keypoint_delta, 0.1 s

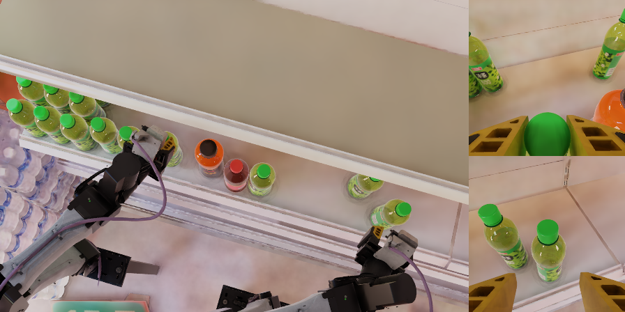R 347 1246 90, 48 51 71, 83 1 -56, 50. L -161 1266 323, 48 43 77, 85 0 -53, 30. Camera 1495, 0 98 22, 100 0 0

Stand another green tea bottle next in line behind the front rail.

R500500500496500503504500498 L507503492422502544468502502
